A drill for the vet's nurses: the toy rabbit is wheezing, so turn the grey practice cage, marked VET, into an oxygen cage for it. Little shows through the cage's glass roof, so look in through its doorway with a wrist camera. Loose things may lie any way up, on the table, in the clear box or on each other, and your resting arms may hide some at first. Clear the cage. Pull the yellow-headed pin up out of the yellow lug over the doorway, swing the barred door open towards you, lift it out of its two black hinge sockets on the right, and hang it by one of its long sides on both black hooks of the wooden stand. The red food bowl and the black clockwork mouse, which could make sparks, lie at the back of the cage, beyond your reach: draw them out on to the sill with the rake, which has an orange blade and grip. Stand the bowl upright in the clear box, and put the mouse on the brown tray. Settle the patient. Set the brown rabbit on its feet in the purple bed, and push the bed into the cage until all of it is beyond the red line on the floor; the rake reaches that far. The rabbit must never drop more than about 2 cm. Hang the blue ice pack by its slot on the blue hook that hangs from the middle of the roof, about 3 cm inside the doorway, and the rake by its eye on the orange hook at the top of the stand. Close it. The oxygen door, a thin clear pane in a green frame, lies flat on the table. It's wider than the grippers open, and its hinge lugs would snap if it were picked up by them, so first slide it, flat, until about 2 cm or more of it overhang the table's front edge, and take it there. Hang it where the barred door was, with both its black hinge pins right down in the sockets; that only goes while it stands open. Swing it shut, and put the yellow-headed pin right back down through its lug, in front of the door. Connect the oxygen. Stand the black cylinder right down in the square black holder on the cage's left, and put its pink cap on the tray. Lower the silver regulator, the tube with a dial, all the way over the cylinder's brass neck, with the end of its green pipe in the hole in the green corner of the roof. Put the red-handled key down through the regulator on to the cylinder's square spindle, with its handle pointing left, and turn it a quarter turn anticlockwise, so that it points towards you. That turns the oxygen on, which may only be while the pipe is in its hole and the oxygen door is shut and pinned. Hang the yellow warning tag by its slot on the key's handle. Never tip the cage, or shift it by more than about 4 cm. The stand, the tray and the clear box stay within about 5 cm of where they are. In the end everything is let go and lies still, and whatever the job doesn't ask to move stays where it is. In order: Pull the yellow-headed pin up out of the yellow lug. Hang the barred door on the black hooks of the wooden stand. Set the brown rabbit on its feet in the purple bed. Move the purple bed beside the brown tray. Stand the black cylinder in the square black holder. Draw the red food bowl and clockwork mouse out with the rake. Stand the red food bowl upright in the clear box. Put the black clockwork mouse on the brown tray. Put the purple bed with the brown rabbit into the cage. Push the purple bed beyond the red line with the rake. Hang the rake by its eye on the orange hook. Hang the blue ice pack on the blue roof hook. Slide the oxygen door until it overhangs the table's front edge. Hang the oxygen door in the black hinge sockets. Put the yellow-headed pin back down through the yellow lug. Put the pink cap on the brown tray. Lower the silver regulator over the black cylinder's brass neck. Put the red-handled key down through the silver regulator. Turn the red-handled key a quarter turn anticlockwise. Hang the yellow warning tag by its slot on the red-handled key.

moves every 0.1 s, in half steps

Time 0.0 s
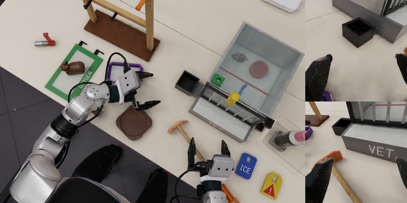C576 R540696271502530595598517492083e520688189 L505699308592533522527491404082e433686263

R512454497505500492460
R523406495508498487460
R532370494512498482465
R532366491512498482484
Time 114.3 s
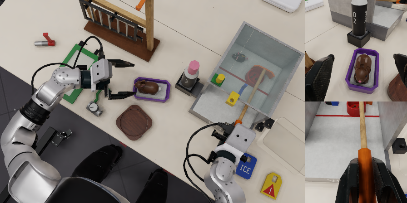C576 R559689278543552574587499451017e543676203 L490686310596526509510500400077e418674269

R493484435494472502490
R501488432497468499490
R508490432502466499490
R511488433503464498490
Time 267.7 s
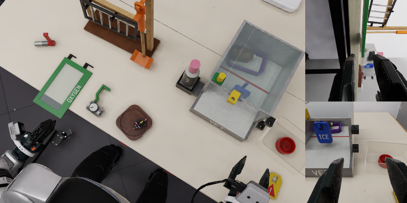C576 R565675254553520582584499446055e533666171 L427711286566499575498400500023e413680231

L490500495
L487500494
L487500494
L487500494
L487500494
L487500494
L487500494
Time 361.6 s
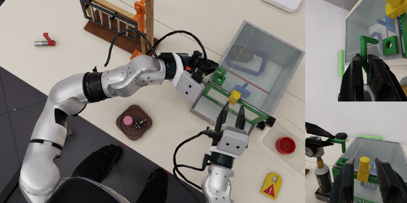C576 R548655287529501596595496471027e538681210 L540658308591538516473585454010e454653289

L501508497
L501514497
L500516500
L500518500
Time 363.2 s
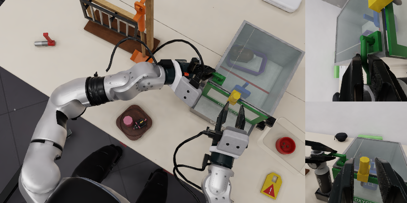C576 R548655287529501596595496471027e538681210 L540667308591538516473585454010e453657288

L500508500
L500506500
L500506500
L499506498
L499506498
L499504498
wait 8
L500502500498500501514
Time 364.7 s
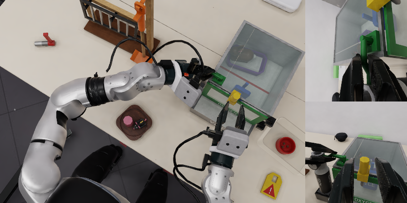C576 R548655287529501596595496471027e538681210 L540668308591538516473585454011e453658288

L500502500498500501513
L500502500500500500510
hold
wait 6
L487496499
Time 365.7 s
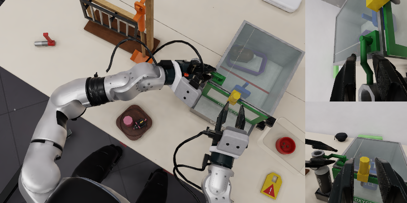C576 R548655287529501596595496471027e538681210 L539668308591538516473585454021e453658288

L473490496
L465484494
L465480494
L460452493
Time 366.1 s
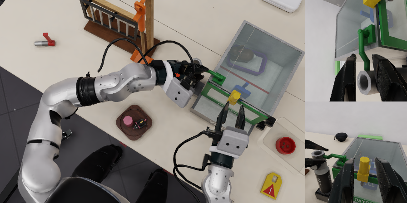C576 R548655287529501596595496471027e538681210 L534665308591538516473585455021e448657289

L454420492
L452436500494492494500
L457468504491488489500
L457496511490484488500
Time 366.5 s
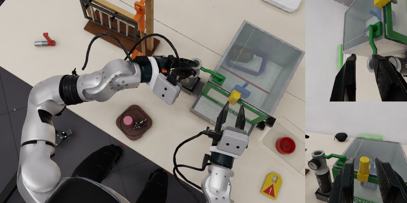C576 R548655287529501596595496471027e538681210 L526658308591536519477584452021e441656289

L458496516491482487500
L445504519491476482500
L434514524487472477500
L445512519490476480500
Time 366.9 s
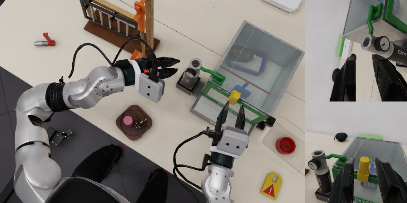C576 R548655287529501596595496471027e538681210 L516661311591529530492582444021e432661286

L445506519491476479500
L438512522491474479500
L444514520492478484500
L444508520492478481500
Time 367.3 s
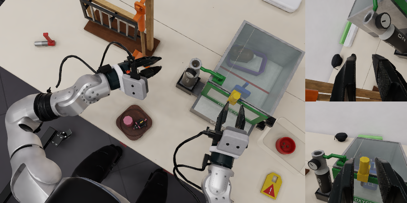C576 R548655287529501596595496471027e538681210 L506665315588522542509579439021e424666280

L439512521491476479500
L445514519491478482500
L445508519494478480500
L439514521491474479500
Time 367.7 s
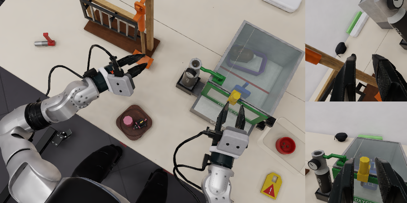C576 R548655287529501596595496471027e538681210 L496669318583516554527573437021e418670273

L446518516491478482500
L447512518492478481500
L438518519491476479500
L444522517491478482500
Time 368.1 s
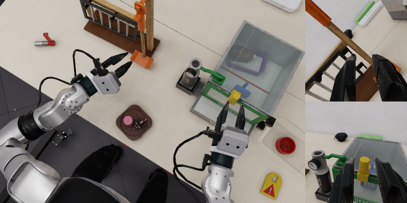C576 R548655287529501596595496471027e538681210 L486673321575510565544566439021e414673265

L442520521491478482500
L438524522490476480500
L443526518489478483500
L443524518489478483500
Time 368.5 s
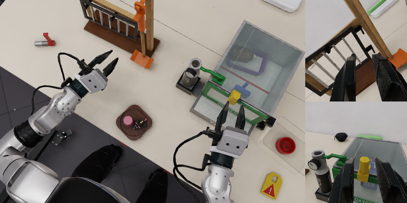C576 R548655287529501596595496471027e538681210 L476677325566506575559557443021e412676258

L437528520488476482500
L442528517487478484500
L440528518488476482500
L434532519487474480500
